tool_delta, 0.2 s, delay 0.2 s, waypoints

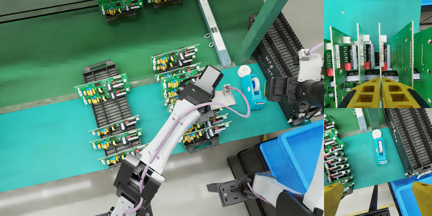R 354 631 262, -1 88 47, 100 0 1, 94. L 152 799 252, 35 93 13, 28 3 -96, 2. Camera 939, 0 95 31, 100 0 0

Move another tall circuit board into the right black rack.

R500500500500500499501 L495501502501501500498
